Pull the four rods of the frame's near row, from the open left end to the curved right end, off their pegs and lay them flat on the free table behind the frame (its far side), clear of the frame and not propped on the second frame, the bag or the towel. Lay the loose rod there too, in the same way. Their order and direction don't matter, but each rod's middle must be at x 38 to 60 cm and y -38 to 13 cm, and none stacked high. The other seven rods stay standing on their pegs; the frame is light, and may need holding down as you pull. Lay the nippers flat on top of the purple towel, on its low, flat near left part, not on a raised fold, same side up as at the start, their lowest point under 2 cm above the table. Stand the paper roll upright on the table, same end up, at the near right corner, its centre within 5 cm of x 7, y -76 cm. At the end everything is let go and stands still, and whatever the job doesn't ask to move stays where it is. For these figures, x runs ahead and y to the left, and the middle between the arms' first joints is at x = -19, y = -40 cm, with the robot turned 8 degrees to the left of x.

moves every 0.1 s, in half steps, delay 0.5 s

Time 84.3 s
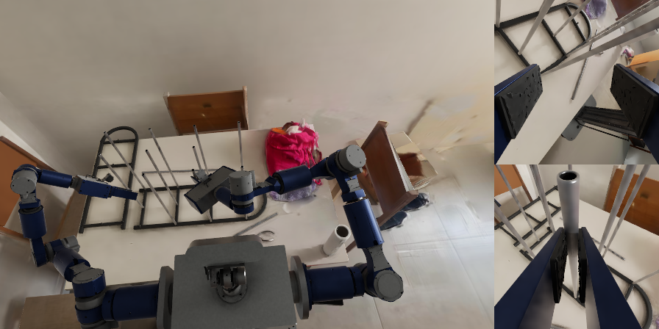C557 R450706369445558560574500567009e556666354 L398722364572568516560451437060e336728315

L512484499512502501500e513498511
hold
hold
hold
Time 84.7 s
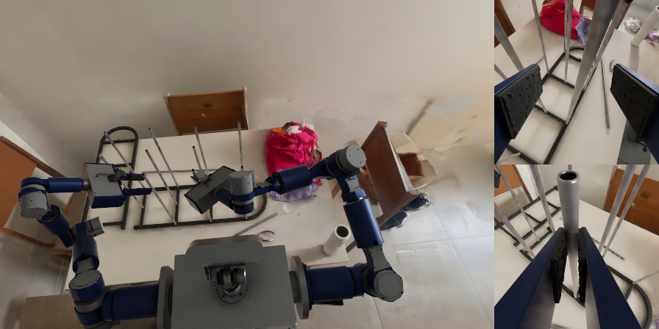C557 R450706369445558560574500567009e556666354 L411708365571560536550492414060e348730328

hold
L500502502500500500478
L500500504500500500478
L500500504500500500492
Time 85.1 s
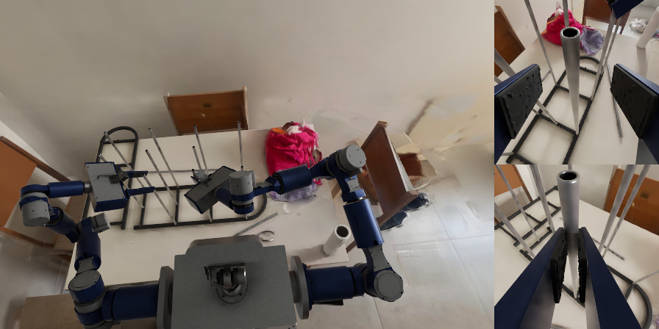C557 R450706369445558560574500567009e556666354 L414704365571557540549501413060e352730331

hold
L500500502500500500460
L500500502500500500460
L500500500500500500483
L500500500500500500492
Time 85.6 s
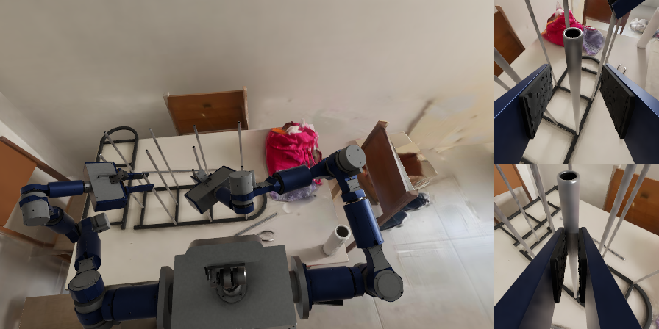C557 R450706369445558560574500567009e556666354 L414704365571557540549501413041e352730331

L500500502500500500492
L500500500500500500492
hold
hold
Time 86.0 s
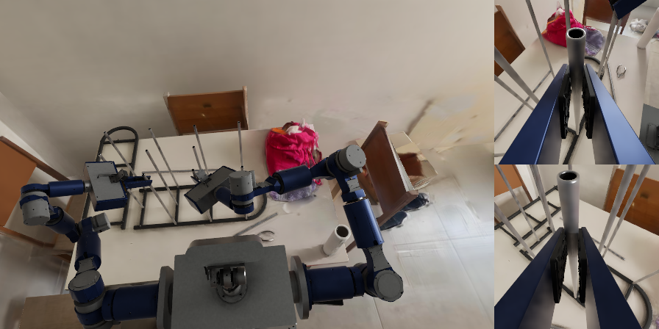C557 R450706369445558560574500567009e556666354 L414704365571557540549501413009e352730332

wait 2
R500488500
R500476500
R500484500
R498484500
R500476500
R500470500
R500482500
R500494500
